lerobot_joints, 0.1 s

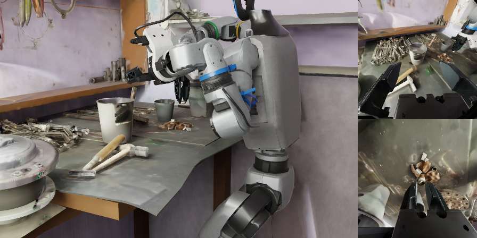R joints -110 -42 93 -3 16 -4 73, 256 -32 88, -1 0 -100, 33 94 -1, 16. L joints 15 44 91 -45 -38 82 -77, 166 269 191, 88 -39 -27, -39 -92 7, 82. Camera -367 951 272, 53 -82 -21, -84 -54 -1
{"right_j1.pos": -110.4, "right_j2.pos": -42.4, "right_j3.pos": 93.2, "right_j4.pos": -3.1, "right_j5.pos": 15.9, "right_j6.pos": -3.6, "right_j7.pos": 72.9, "right_grip.pos": 20, "left_j1.pos": 15.3, "left_j2.pos": 44.4, "left_j3.pos": 91.4, "left_j4.pos": -45.4, "left_j5.pos": -38.0, "left_j6.pos": 81.6, "left_j7.pos": -77.3, "left_grip.pos": 100}

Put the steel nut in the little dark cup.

{"right_j1.pos": -113.0, "right_j2.pos": -41.3, "right_j3.pos": 92.5, "right_j4.pos": -2.3, "right_j5.pos": 24.1, "right_j6.pos": 16.2, "right_j7.pos": 74.1, "right_grip.pos": 11, "left_j1.pos": 15.3, "left_j2.pos": 44.4, "left_j3.pos": 91.4, "left_j4.pos": -45.4, "left_j5.pos": -38.0, "left_j6.pos": 81.6, "left_j7.pos": -77.3, "left_grip.pos": 100}
